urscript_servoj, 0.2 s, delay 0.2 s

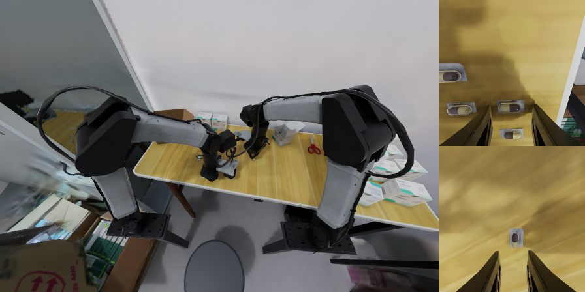R joints 31 113 81 -59 0 -21, 309 -127 42, -1 -1 -100, 78 -62 0, 28. L joints -51 108 68 -51 0 47, 206 58 16, -1 1 -100, -99 13 1, 41. Camera -83 -11 553, 65 7 -76, 7 -100 -4
servoj([0.5345, 1.9680, 1.4138, -1.0302, -0.0007, -0.3677]) # right
rq_move(183) # right
servoj([-0.8911, 1.8878, 1.1930, -0.8935, -0.0055, 0.8136]) # left
rq_move(150) # left

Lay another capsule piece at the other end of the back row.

servoj([0.5304, 1.9880, 1.4129, -1.0096, -0.0007, -0.3629]) # right
servoj([-0.8110, 1.8269, 1.3155, -1.0701, 0.0007, 0.4535]) # left
rq_move(147) # left
